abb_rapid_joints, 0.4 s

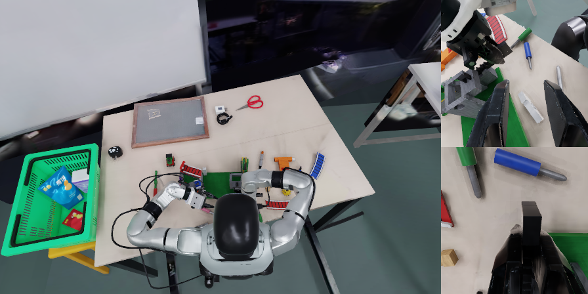R joints -83 -45 90 -13 -8 -17 69, 210 -57 45, -7 0 -100, -1 100 0, 10. L joints -16 78 -31 -17 -32 -28 -62, 174 76 124, -14 -87 -47, -83 36 -42, 29. Camera -153 31 1095, 51 2 -86, -1 -100 -2
T_ROB_R: MoveAbsJ [-83.0,-44.9,90.0,-12.9,-7.6,-17.3,68.9], vmax, fine, tool0;
T_ROB_R: g_MoveTo 9.8;
T_ROB_L: MoveAbsJ [-16.4,77.7,-30.8,-17.0,-32.0,-28.4,-62.2], vmax, fine, tool0;
T_ROB_L: g_MoveTo 28.7;

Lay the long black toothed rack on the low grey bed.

T_ROB_R: MoveAbsJ [-83.4,-44.2,90.0,-9.7,-7.9,-19.3,68.5], vmax, fine, tool0;
T_ROB_R: g_MoveTo 0.0;
T_ROB_L: g_MoveTo 29.0;
